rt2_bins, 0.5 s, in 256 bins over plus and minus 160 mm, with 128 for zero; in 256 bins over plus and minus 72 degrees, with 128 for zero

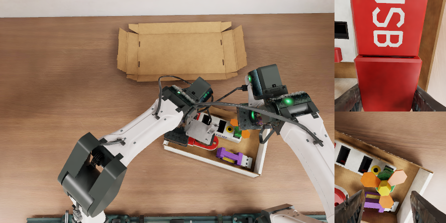R 286 -195 155, 26 -1 -96, 6 -100 2, 51. L 267 -6 78, 0 -7 -100, -94 34 -3, 52. Camera 33 30 886, 35 1 -94, -1 -100 -1

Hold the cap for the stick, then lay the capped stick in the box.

0 127 127 112 128 128 128 142 127 128 127 128 128 128 225
